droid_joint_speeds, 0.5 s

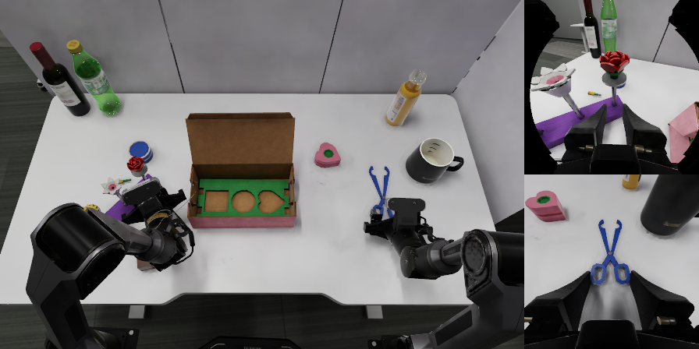R joints -2 105 -16 0 -39 -3, 314 -318 17, 72 -1 -70, -2 -100 -1, 62. L joints -38 112 -30 -70 -59 13, 349 263 62, 79 41 -45, 46 -89 -1, 27. Camera -7 -13 853, 45 1 -89, 2 -100 0

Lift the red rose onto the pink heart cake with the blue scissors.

[-0.01, -0.01, 0.00, -0.01, 0.01, 0.00, 0.43, 0.00, 0.00, 0.00, 0.00, 0.00, 0.00, 0.74]
